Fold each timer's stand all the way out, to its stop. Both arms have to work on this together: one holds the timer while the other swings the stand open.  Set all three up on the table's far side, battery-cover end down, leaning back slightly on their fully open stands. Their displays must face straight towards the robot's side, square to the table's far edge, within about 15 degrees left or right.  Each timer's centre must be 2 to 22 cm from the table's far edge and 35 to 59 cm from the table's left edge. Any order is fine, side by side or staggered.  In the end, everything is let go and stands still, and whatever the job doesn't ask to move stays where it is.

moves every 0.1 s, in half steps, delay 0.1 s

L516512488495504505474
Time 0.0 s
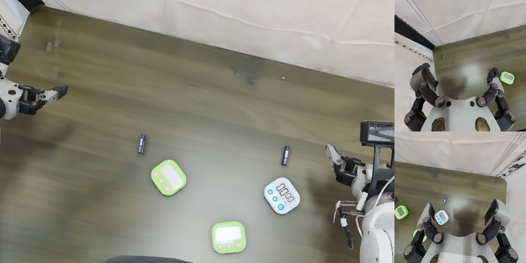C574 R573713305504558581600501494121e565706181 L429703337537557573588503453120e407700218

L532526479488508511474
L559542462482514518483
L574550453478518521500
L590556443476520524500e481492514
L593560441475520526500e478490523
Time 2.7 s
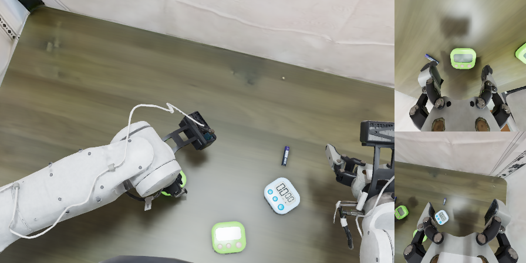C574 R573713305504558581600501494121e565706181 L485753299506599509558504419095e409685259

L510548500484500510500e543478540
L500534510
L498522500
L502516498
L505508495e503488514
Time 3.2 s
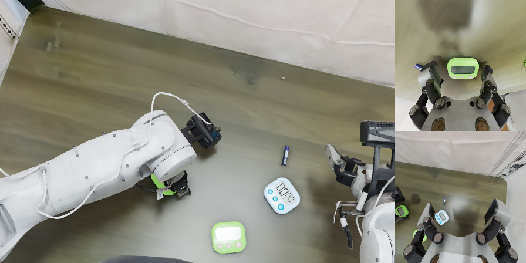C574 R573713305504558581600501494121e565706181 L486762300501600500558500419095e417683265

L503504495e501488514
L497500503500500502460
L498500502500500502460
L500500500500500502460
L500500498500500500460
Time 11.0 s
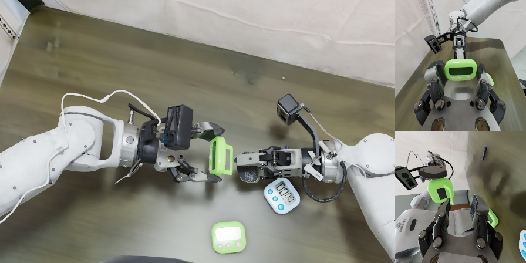C574 R518729299401514502514599499048e587684229 L513716299598521493493500400072e393680254

R514492499
R514492499
R515492501
R512494499e513484505
R506496501e511486506
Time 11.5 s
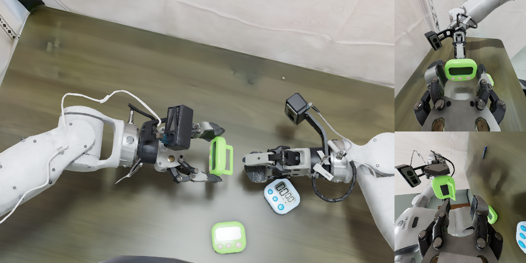C574 R521727299401513503513599500048e589683228 L513716299598521493493500400072e393680254

R504504499
hold
hold
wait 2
R510494498500506500500 L496508517500490500490
R520488496500510500500 L494518536500478500490
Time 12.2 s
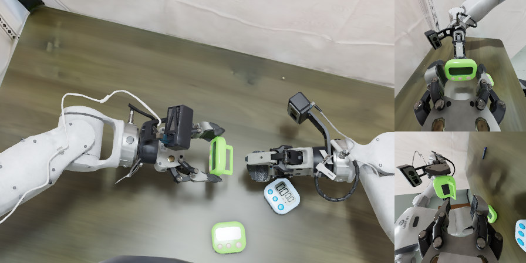C574 R521727299401514503514599500048e591681228 L513716300598521494494500400072e393680254

R540482493500518500500 L485532563498460502490
R548474494500522500500 L481542582497450503490
R549474491498522500500 L476548597497444503490
R543476491498518500500 L473550610497440503490
R531484491500514500500 L470552615497438503490
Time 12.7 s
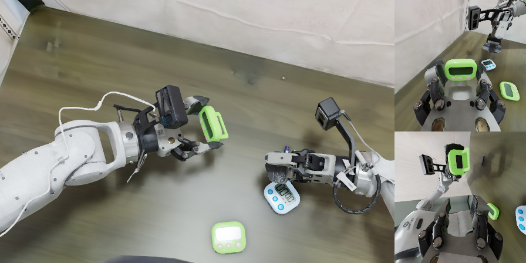C574 R532721298403514520514599497048e601678217 L508725323590522538539500408072e397686249

R523488495500510500500 L470552615497438503490
R512494497 L473554608495436503490e574546484
R506498499 L472554606495436503490e590544489
L475556593496438501490
L476560587497438503490
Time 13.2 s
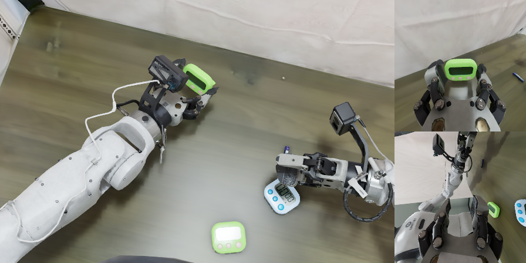C574 R534719297404514524514599496048e605677212 L500737351555525580582500443072e414694247

L484552567496446501490
L491546551498456500490
L491548535498476502490
L493552524498492502490
L489542517
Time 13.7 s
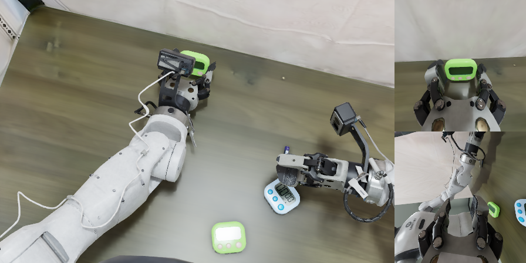C574 R535720297404514524514599496048e605677212 L498749363529526592596500471072e436695249

L492530508
L497516503
L497512503
L498506502500500500514
L498504500500500500513
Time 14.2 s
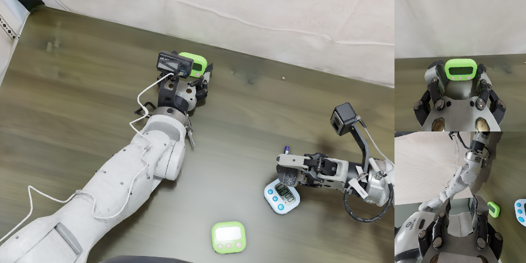C574 R535720297404514524514599496048e605677212 L498753363528526592596500471072e440694252

L498502500498500500511
hold
hold
L494504501
L494504501
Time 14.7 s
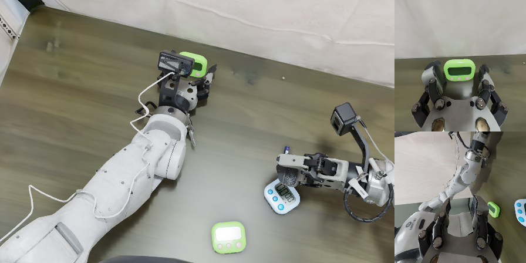C574 R535720297404514524514599496048e605677212 L498753364528527592596500471083e441693252

L496502501
hold
hold
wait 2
L493490479
L487480460
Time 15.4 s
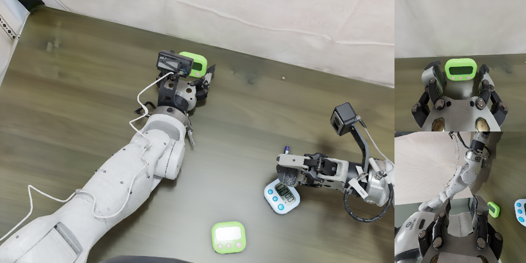C574 R535720297404514524514599496048e605676212 L497753363528527592596500471083e438694251

R502506500494506491540 L492478453488510490500
R503514497490512484540 L499476457473520479500
R508524488484516473535 L493460459465526471464
R507530484478520466516 L490452453458528468464
R510530481476524458506 L486450446456530469476
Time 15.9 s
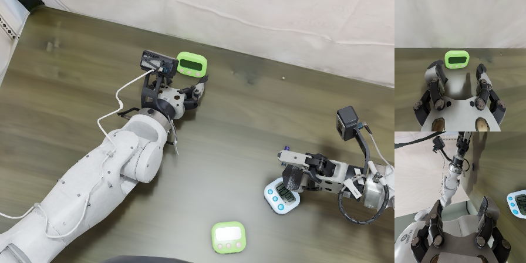C574 R536724298411531532527595484090e609673208 L495747353545541579589478461063e420697244

R510530481474526457500 L486448444458530466494
R510530481474526457500 L483454440458528466500
R508530482474526457500 L482456436456528469500
R507530484476524456500 L482458434456528469500
R507528484476524458500 L482456436456528469500e481492498
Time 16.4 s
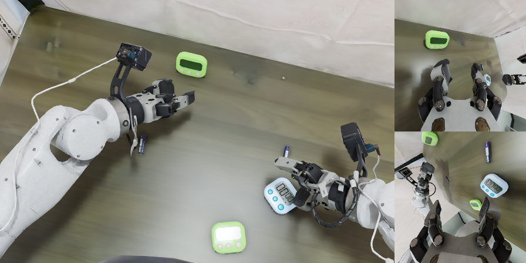C574 R542735293446575539554566449093e613666204 L493735334579547539561432459048e404693242

R503526485475526458500e476534530 L482460434456528469500e492496500
R501526487475526458500e478514558 L480462435456528467500
R496526491475526460500 L480464435454528469500
R504528491474524457500 L480462439454528469500
R515530495479520460500e471454603 L485466450463524473500
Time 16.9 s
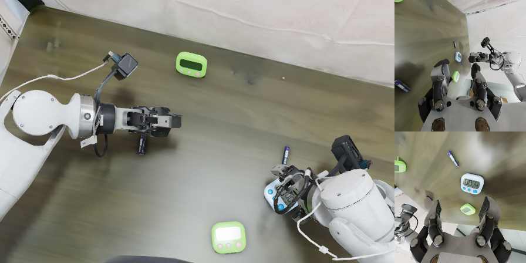C574 R544743289484595527555531422093e609666216 L489724316596528497527406481048e402692244

R517536494484514467500e468476577 L487476460469518478500
R510536498494504483500 L494480471476514485500
R503538497 L498486482483510489500e492488518
R502524498 L501492494492504493500e489488515
R499512494e498490509 L499506496
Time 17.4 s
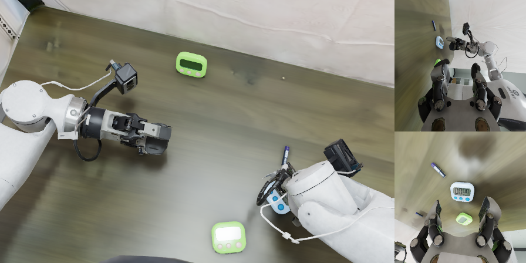C574 R547751288500598521554518418093e605662227 L488719309598513483513401497048e402690247

Re500486510 L500506500
hold
R497498503
R496498501
hold
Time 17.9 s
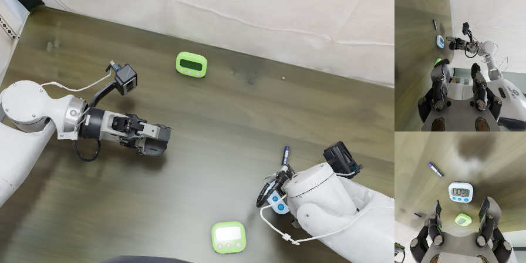C574 R546751288500598521554518418093e604661230 L487720309597514482513401497048e402690248

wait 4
R498514502490500500500
R497528505478500501500
R498540511473500498500
R501546512471500496500e444462580
R506538511483500496500
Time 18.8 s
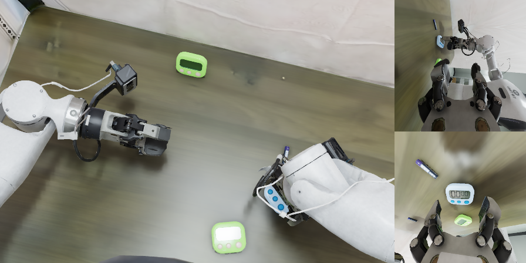C574 R545758287498600504554504416093e600660236 L487720309597514482513401497048e402690248

R513526513
R507520503e487484517
R502516498e486476519
R507504503
R505500503
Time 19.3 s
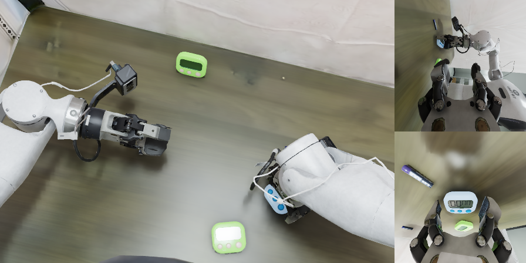C574 R546763289500600500554500416093e593655244 L487720309597514482513401497048e402690248

R500500502500500500460
R502500502500500500460
R502500502500500500460
R502500502500500500460
R502500502500500500460
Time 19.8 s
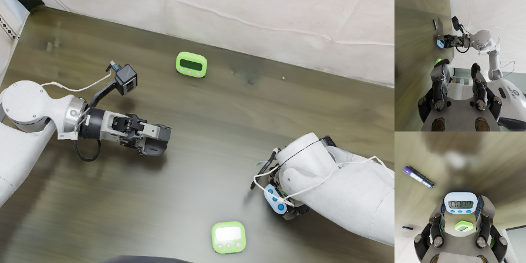C574 R545763289500600499554500416072e593655244 L487720309597514482513401497048e402690248

R502500500502500500460
hold
hold
hold
hold
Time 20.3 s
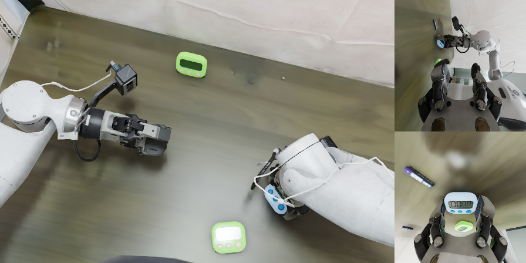C574 R546763289500600500554500416072e594654244 L487720309597514482513401497048e402690248

R500488500502496500490
R498476502506494501490
R495470505517482502490
R493470506525472503490e520452496 Le482484510
R484466500531462503490e523444493 Le478482513
R486460503537454502490 L495506497
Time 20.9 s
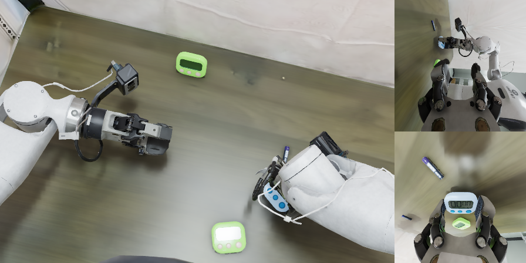C574 R544758290497599514566513426072e597649242 L488720309598513483512401497048e401689248

R478460503540454506490
R476462501540456506490
R469460501538454504490 Le484484512
R469460501538454504490 Le480482513
R466460505540454506490
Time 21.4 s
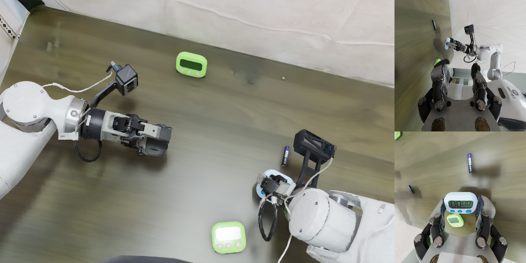C574 R538747293481587546588536469072e604641237 L488720309598513483513401498048e399687250

R466464503538456504490
R464464506538456504490e515498482
R463460508540456504490e513500483
R464464506540456506490 Le486484511
R460464507540456506490 Le486484511
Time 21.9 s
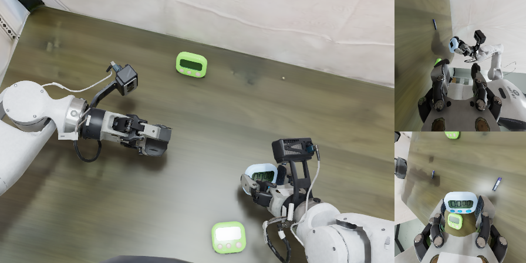C574 R526735295451563561587541527072e607638233 L488720309598513483512401497048e397686251

R464464512540456504490
R459462511540454504490
R462464512540456504490 L513496495500506500500
R462464512542456503490e490512510 L525496491500510500500
R461464511542456503490e488516513 L544496484500518500500
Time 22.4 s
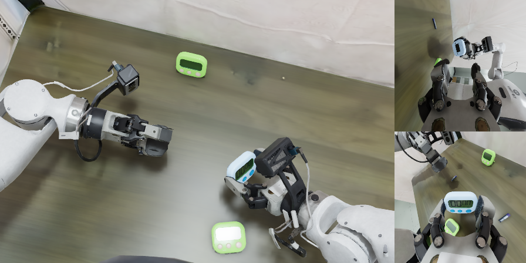C574 R516725298425538554565525572072e604638236 L490720308597514479513401496048e398684254

R463462510540456506490 L553498478498522500500e540490542
R467466509534462505490 L553492480500518498500e533488540
R474474510529468502490 L544494484500514500500
R481482506521476502490 L540498485500508500500
R487486505515484503490 L542502485
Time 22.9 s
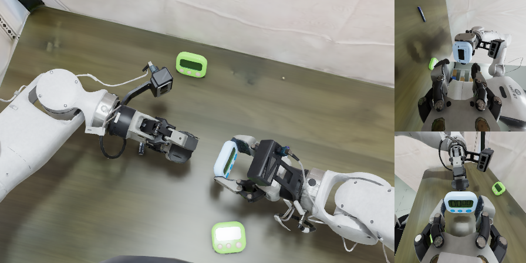C574 R509718299410523536538503593072e601640240 L502718303593513466512401495048e405683259

R492492502507492503490e498510500 L525504491
R494498499 L511502494
hold
hold
hold
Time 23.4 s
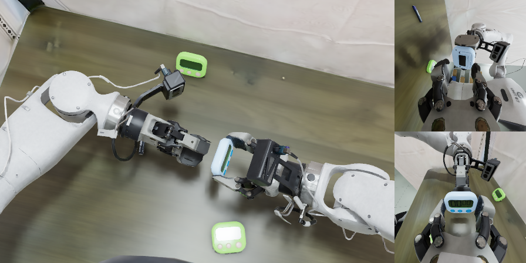C574 R508717299408521534534500594072e600641241 L505718302593513466512401494048e407684260

hold
hold
hold
hold
hold
